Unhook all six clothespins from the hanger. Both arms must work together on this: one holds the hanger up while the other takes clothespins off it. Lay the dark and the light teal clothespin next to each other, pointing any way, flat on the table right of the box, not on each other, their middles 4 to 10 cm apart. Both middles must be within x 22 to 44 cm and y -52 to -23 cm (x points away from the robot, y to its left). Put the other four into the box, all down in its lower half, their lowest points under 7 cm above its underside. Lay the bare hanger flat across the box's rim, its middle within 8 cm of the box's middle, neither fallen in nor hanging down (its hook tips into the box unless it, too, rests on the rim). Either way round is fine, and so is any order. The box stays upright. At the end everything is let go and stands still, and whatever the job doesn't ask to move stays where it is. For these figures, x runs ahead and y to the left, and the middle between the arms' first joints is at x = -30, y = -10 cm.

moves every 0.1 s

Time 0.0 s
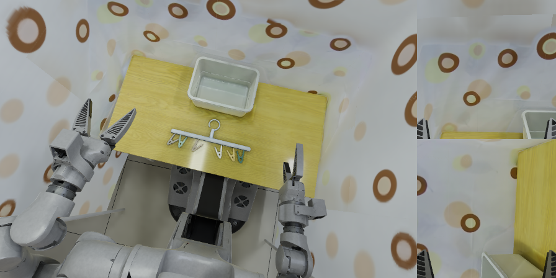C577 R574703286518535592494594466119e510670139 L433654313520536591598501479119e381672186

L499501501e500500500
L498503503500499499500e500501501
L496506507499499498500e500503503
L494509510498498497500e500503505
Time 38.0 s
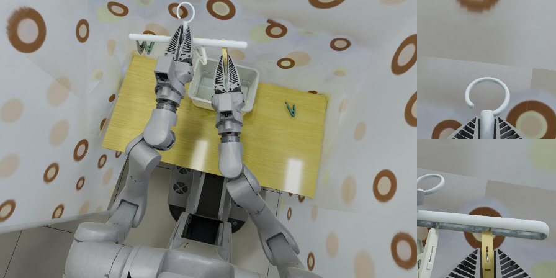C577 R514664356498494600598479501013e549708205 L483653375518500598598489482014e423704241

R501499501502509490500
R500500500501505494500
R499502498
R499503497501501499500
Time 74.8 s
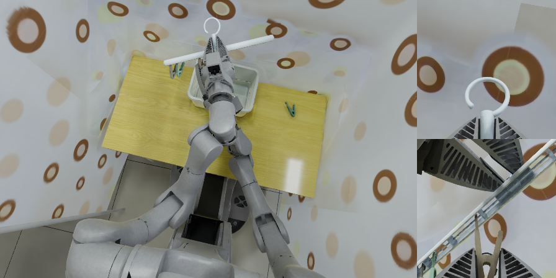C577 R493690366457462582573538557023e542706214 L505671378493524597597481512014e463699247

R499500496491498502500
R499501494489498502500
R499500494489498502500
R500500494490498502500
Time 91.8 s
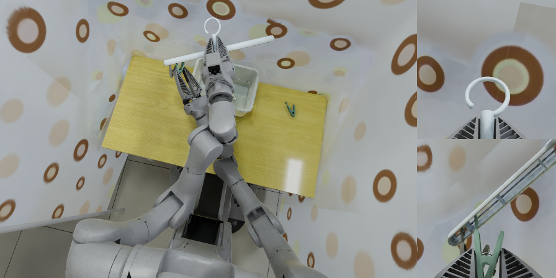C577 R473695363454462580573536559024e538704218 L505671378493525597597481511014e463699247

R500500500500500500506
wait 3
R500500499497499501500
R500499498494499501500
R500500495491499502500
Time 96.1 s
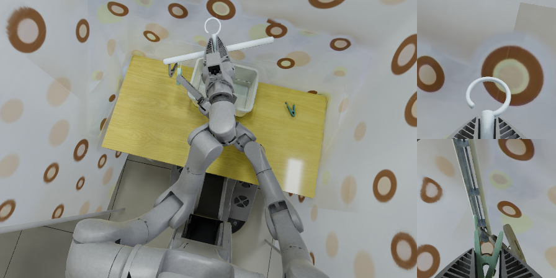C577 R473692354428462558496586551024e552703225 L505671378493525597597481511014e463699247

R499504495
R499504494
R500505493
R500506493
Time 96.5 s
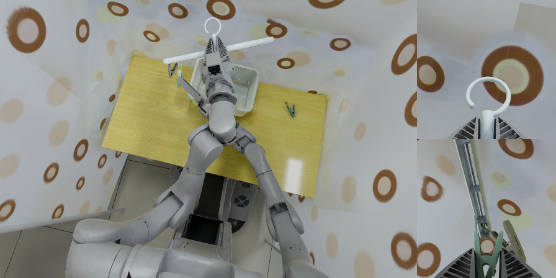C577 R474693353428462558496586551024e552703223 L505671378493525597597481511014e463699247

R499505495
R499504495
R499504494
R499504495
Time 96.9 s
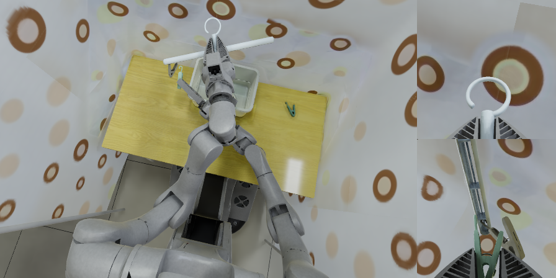C577 R474694351428462558496586551024e553704222 L505671378493525597597481511014e463699247

R499503497
R499502498
R498502498
R499502499
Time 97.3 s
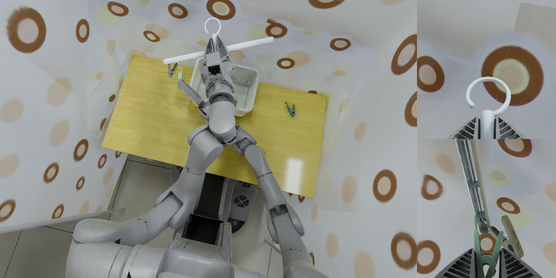C577 R474695351428462558496586551024e553704222 L505671378493525597597481511014e463699247

R499501499
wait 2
R500500499e500500499
R502499496502500498500e501501496
R506499492504500494500e502503492
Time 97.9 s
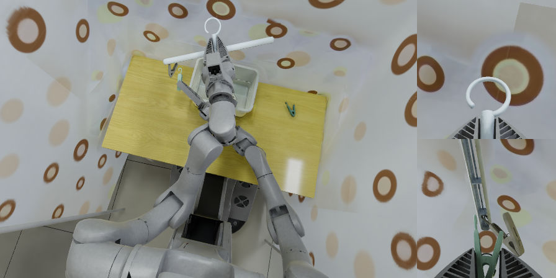C577 R474695349427463557499584554024e553704221 L505671378493525597597481511014e463699247

R511499489506501491500e504504487
R514503487507502487500e505505483
R521509488507504484500e506505479
R529515489507505481500e507505476
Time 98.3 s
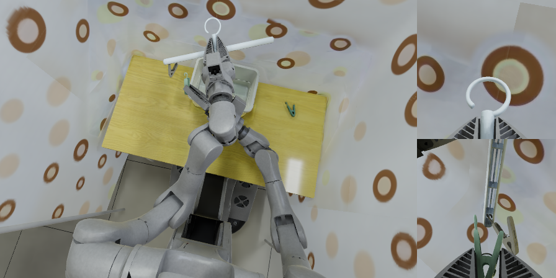C577 R480695346423470557515578561024e555706215 L505671378493525597597481511014e463699247

R537523490507507477500e508505474
R548529493506510474500e509504471
R560534495504512472500e510503470
R570536496503513470500e510502470
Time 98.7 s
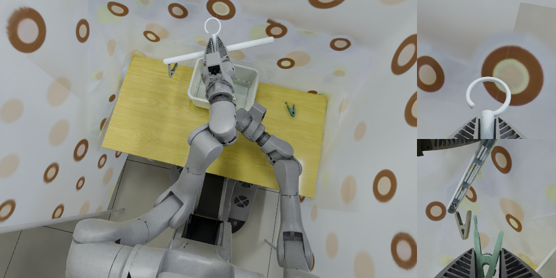C577 R505708344426497568555555562024e559707203 L505671378493525597597481511014e463699247

R578534495502514470500e510501471
R584530494500515471500e510500472
R584524491499514473500e509499474
R579517490499513476500e508498477
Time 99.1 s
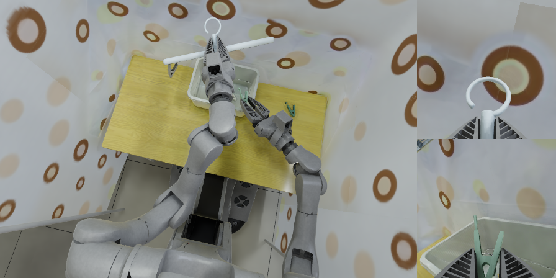C577 R540718343447523581584525548024e563707193 L505671378493525597597481511014e463699247

R568510489499512480500e506498480
R553506490499509485500e504498485
R531503493499505492500e503499491
R512501496500502497500e502499496
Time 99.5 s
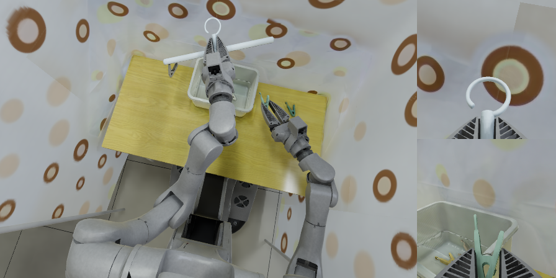C577 R557720340460532586592509539024e565706188 L505671378493525597597481511014e463699247

R504501499
R504500500
R503500500
R503500500
R503500500
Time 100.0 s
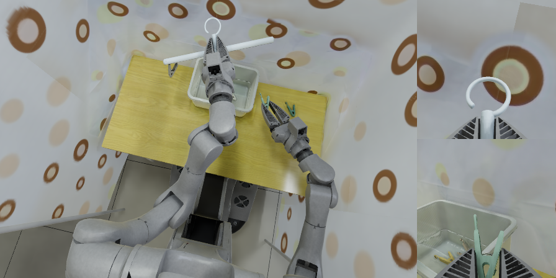C577 R558721339461532586592509538024e565706188 L505671378493525597597481511014e463699247

R503499501
hold
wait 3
R503504502499500500500e500500504
R510516508496501498500e499501512
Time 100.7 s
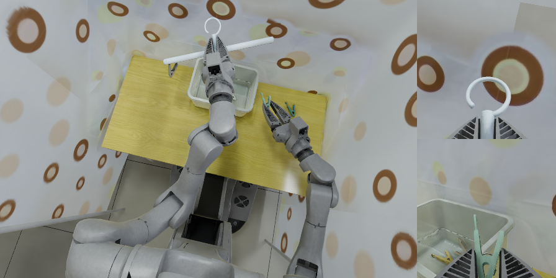C577 R560723340462534586592508537024e565706190 L505671378493525597597481511014e463699247

R518531514493502495500e498502523
R521542519490502494500e497501533
R525549522488502494500e497500541
R527550522486502494500e497497546
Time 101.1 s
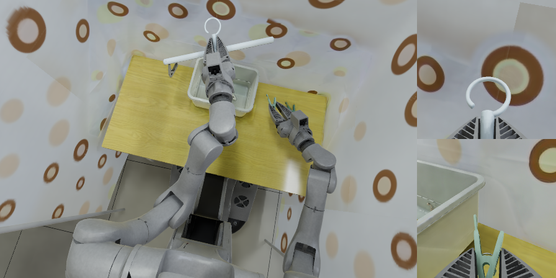C577 R572742347470551581594504533024e564706202 L505671378493525597597481511014e463699247

R525547521485502494500e496494548
R523540519486503494500e496492547
R519532515487502494500e495490543
R515524511488501495500e496489538
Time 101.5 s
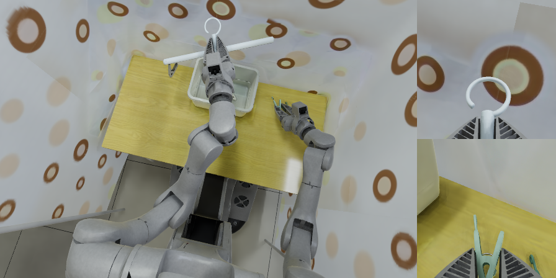C577 R583760352479569569596500529024e563704219 L505671378493525597597481511014e463699247

R509515509491501497500e497490529
R503507506495501499500e498494517
R498502503e498497507
R496500501
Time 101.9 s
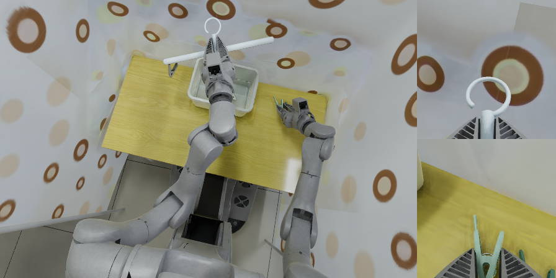C577 R585763354482574565596500527024e562701226 L505671378493525597597481511014e463699247

R496500500
R497500500
R497500500
R497500500
R497501500
R498501500
hold
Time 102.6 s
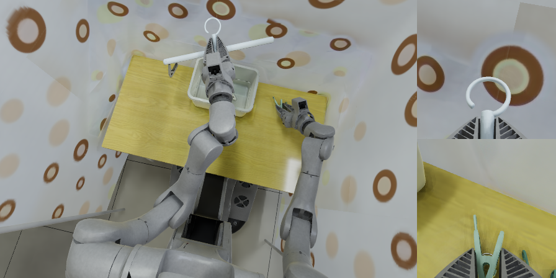C577 R585763354481574565596500527024e562701226 L505671378493525597597481511014e463699247

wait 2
R499501500
R500503500
R500505500
R500507501
R500506501
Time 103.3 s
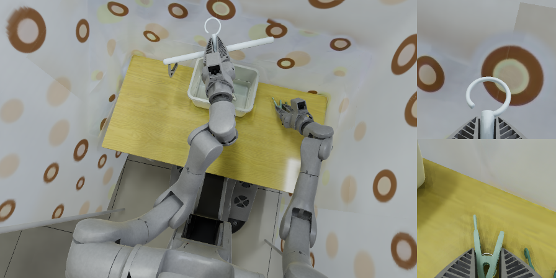C577 R584765354481574564596500528024e562701226 L505671378493525597597481511014e463699247

R500504500
R501502500501500500514
R501501500500500500510
R500501499500500500505
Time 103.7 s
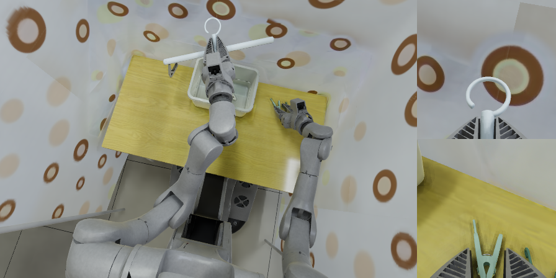C577 R584766354481574564596500528034e561701226 L505671378493525597597481511014e463699247

hold
hold
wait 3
R501493499
R501486498
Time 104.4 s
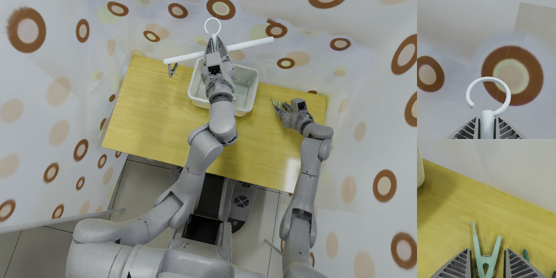C577 R585764354481574565596500528034e562701225 L505671378493525597597481511014e463699247

R499474493501500499500
R498465489503500497500
R494461484506499494505
R490461480509497492505
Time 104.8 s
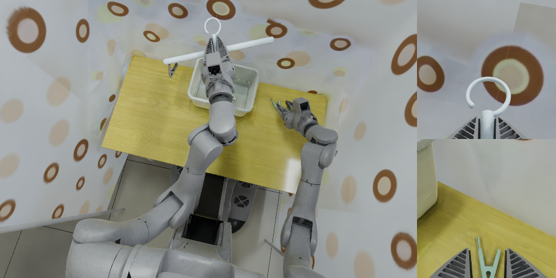C577 R583748350484569570595492529036e562704218 L505671378493525597597481511014e463699247

R485462477511497490506
R486463477513497488500
R484463477513497488505
R483464476513497489500
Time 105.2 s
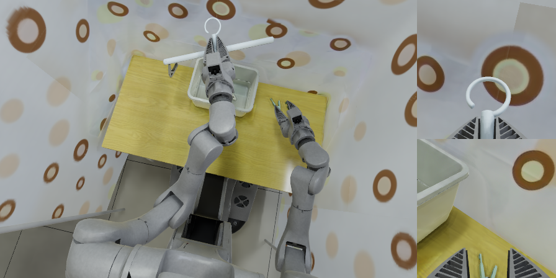C577 R578733343491559580592474530042e558708202 L505671378493525597597481511014e463699247

R483466478512497490500
R485469479511497490500
R489478484508498492500
R493487489505499495500
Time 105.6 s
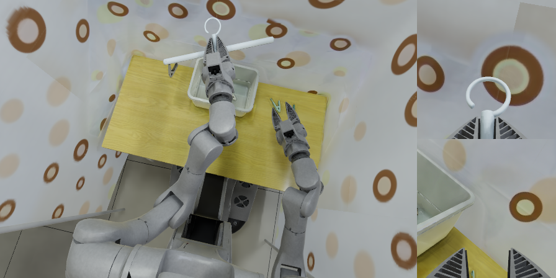C577 R571719336494545589586456528043e553708185 L505671378493525597597481511014e463699247

R497494494502499498500
R500499498
hold
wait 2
R494499504501499500500e500500501
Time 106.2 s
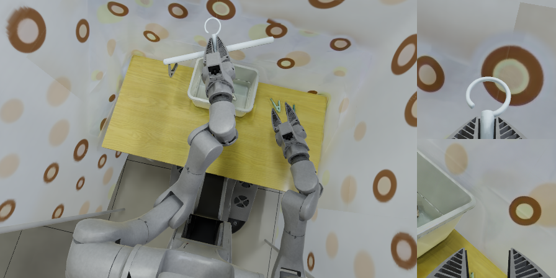C577 R571718335494544589585455528043e553707183 L505671378493525597597481511014e463699247

R473495515504494500500e503501504
R443489528507488502500e507501510
R421482535511484503500e511501516
R405477536514481505500e514501519
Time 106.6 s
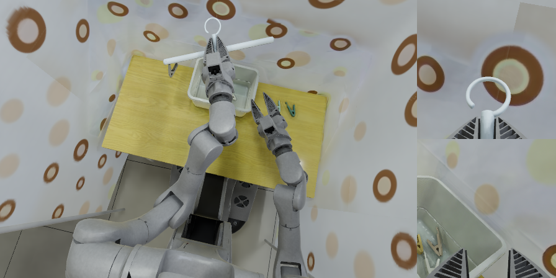C577 R544713345475533591581455538043e555708186 L505671378493525597597481511014e463699247

R397475529514480508500e517500522
R400474520514481511500e520499524
R411476512512484513500e522498524
R430483506509489515500e523496523
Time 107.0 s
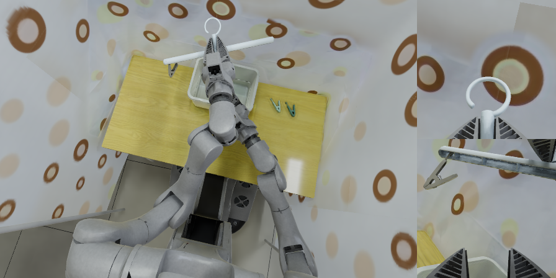C577 R506706351451513586577461550043e562707194 L505671378493525597597481511014e463699247

R452490504506493515500e523495521
R475498506504497514500e522494519
R493503508502501513500e520494517
R506506510500503510500e517494514
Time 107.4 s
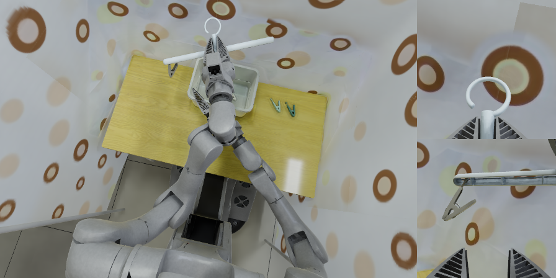C577 R492706352445496584582478553043e570705201 L505671378493525597597481511014e463699247

R512507509499503507500e513495511
R510504507500502504500e509497507
R505501504e504498504
R502499502
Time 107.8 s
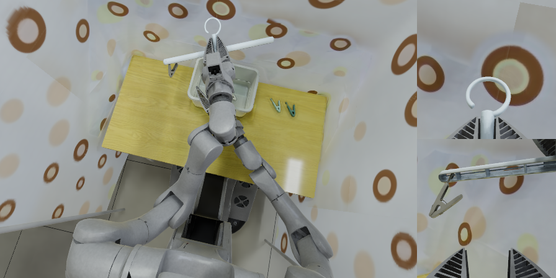C577 R495707354448493585584482551043e573704204 L505671378493525597597481511014e463699247

hold
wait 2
R492498499499499503500e498500502
R474493495498496510500e495501509
R456486492498493518500e490501518
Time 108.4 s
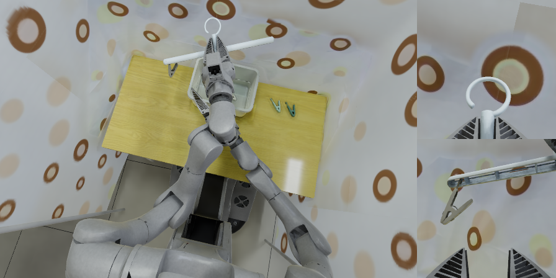C577 R487707352445490583583493555043e572704206 L505671378493525597597481511014e463699247

R450481493497492524500e487500526
R455479498496493526500e486498532
R468482504496496524500e486495534
R483487509497500520500e488494534
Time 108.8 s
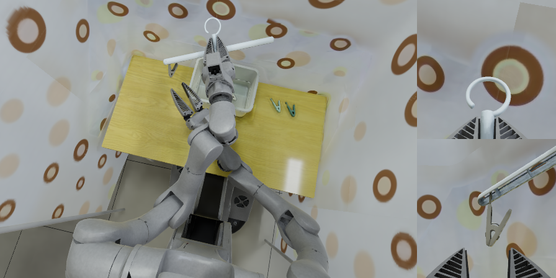C577 R470704350444477580575526560043e567703216 L505671378493525597597481511014e463699247

R496492513498502515500e490492531
R504493515500503510500e492493525
R506493512501503506500e495495516
R502494506e498497508
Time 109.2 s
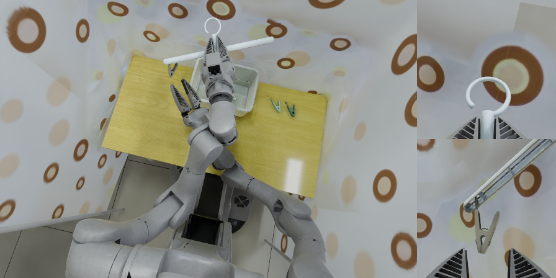C577 R471703354450472582573537557043e565701225 L505671378493525597597481511014e463699247

R500496502
R499498501
hold
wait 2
R498498501500502500500
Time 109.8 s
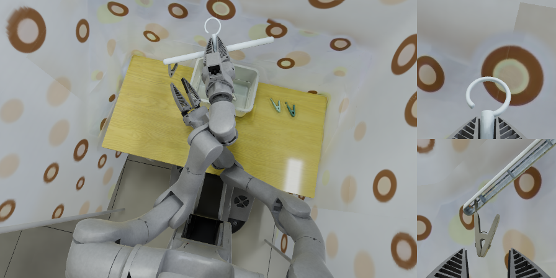C577 R471702354450471582573537557043e564701225 L505671378493525597597481511014e463699247

R497496503500504499500
R493493503502506499500
R490493505502509499500
R491492506502510499500
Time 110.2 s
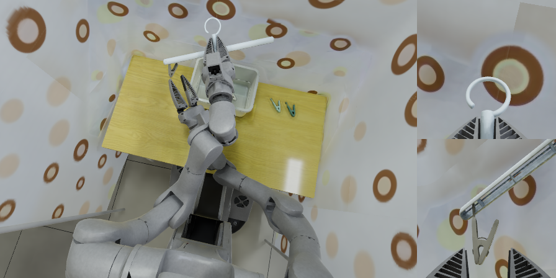C577 R470701357458471586579535550043e559701226 L505671378493525597597481511014e463699247

R491491507502509500500
R493493508501505500500
R493494507
R497496505500501500500
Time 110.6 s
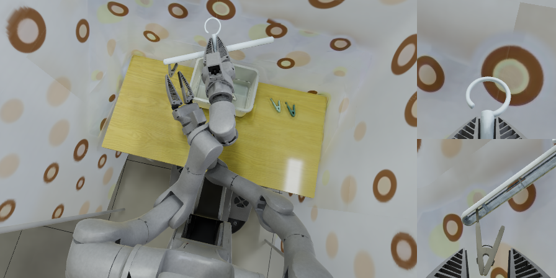C577 R467698360465470589583535544043e551701227 L505671378493525597597481511014e463699247

R498496506
R498497506
R498497506
R498497506
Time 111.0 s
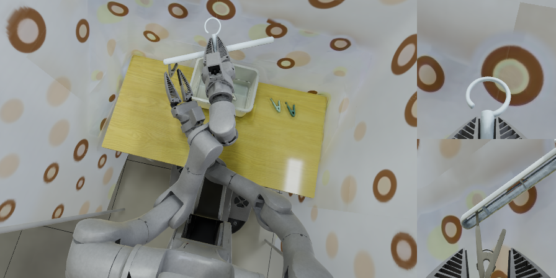C577 R466697362466470589583535543043e550701228 L505671378493525597597481511014e463699247

R499498504
R499498504
R499498505
R499498504
